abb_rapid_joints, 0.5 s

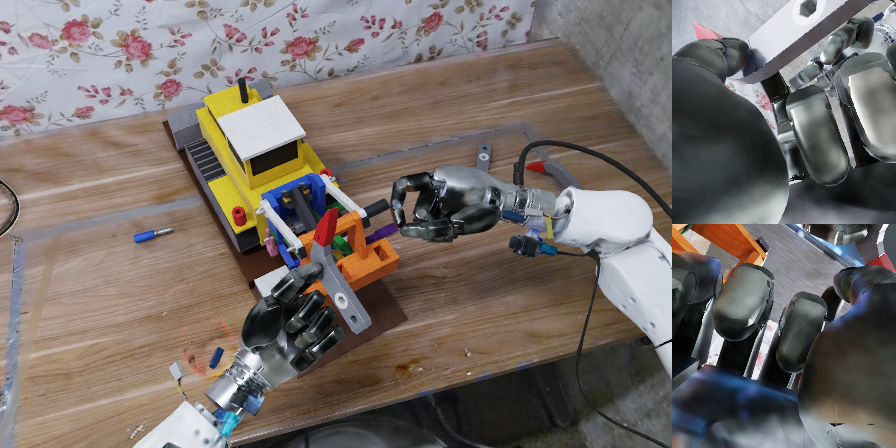R joints -64 -30 6 -107 29 5 57, 413 -96 319, -30 90 32, -93 -35 11, 0, tips 56 -149 234, 55 -156 234, 48 -134 149, 70 -130 139, 78 -143 115. L joints 78 44 15 -126 -93 18 -16, 383 12 331, 19 -60 77, 35 -70 -63, 10, tips -21 146 234, -23 164 234, -7 147 143, 14 148 139, 24 161 123. Camera 64 92 893, 54 -16 -83, -29 -96 0
T_ROB_R: MoveAbsJ [-64.1,-30.4,5.7,-107.1,29.3,4.8,57.3], vmax, fine, tool0;
T_ROB_R: g_MoveTo 0.0;
T_ROB_R: Set_thumb [55.7,-149.4,234.0];
T_ROB_R: Set_index [55.0,-156.4,233.6];
T_ROB_R: Set_middle [48.3,-134.0,149.2];
T_ROB_R: Set_ring [70.3,-130.1,139.1];
T_ROB_R: Set_little [78.3,-142.9,115.4];
T_ROB_L: MoveAbsJ [77.5,44.1,15.5,-125.6,-92.6,17.5,-15.5], vmax, fine, tool0;
T_ROB_L: g_MoveTo 10.4;
T_ROB_L: Set_thumb [-21.3,146.3,233.8];
T_ROB_L: Set_index [-22.7,164.4,233.9];
T_ROB_L: Set_middle [-6.8,147.5,142.7];
T_ROB_L: Set_ring [13.8,148.2,139.1];
T_ROB_L: Set_little [24.2,161.2,122.7];

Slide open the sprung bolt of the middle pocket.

T_ROB_R: MoveAbsJ [-69.2,-41.3,11.1,-122.5,19.1,-6.7,50.7], vmax, fine, tool0;
T_ROB_R: g_MoveTo 0.5;
T_ROB_R: Set_thumb [55.5,-148.9,234.4];
T_ROB_R: Set_index [55.0,-156.6,233.7];
T_ROB_R: Set_ring [70.2,-130.1,139.0];
T_ROB_L: MoveAbsJ [93.0,44.1,11.9,-128.7,-105.5,17.1,-13.7], vmax, fine, tool0;
T_ROB_L: g_MoveTo 0.0;
T_ROB_L: Set_thumb [-21.4,146.1,234.0];
T_ROB_L: Set_index [-22.7,164.6,234.0];
T_ROB_L: Set_middle [-6.8,147.5,142.6];
